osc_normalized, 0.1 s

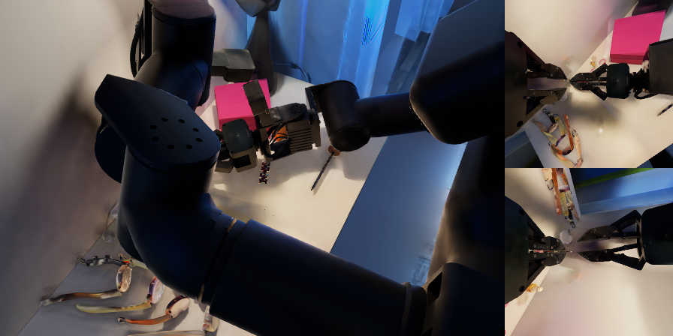R 530 -60 52, 72 67 -16, 68 -73 0, 3. L 529 -46 116, 18 8 -98, -68 73 -7, 22. Camera 83 448 818, 31 -57 -76, -88 -47 -1

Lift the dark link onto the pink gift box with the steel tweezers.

[-0.002, -0.001, -0.017, 0.000, 0.000, 0.000, 1.00, 0.020, -0.003, -0.011, 0.008, -0.010, -0.002, 0.60]
